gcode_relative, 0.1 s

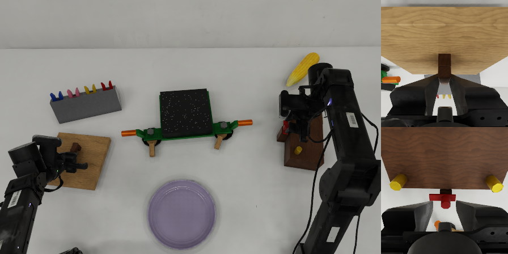R 406 -301 93, 6 26 -97, -99 16 -2, 37. L 321 361 69, 68 -10 -73, 12 99 -2, 16. Camera -18 -20 885, 47 2 -88, 1 -100 -2

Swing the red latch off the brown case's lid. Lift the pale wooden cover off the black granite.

T1 G91 G1 X0.2 Y0.1 Z3.5 A0.0 B-0.2 C-0.1 S38.1
T2 G91 G1 X1.1 Y0.7 Z-6.7 A0.2 B-0.5 C0.4 S0.0
